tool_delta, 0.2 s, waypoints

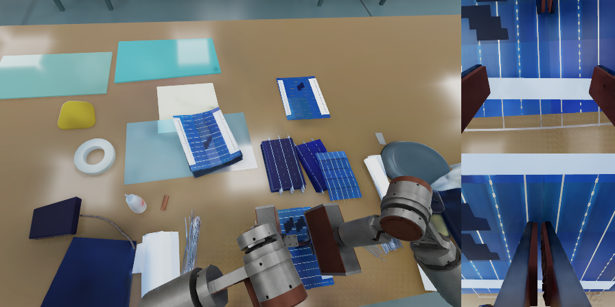R 239 660 45, -25 97 -4, 13 -1 -99, 2. L 164 637 43, 35 94 3, 9 0 -100, 72. Camera 676, 5 89 44, 100 -5 0

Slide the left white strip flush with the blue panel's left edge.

R500500500500500500499 L499500502500500500498
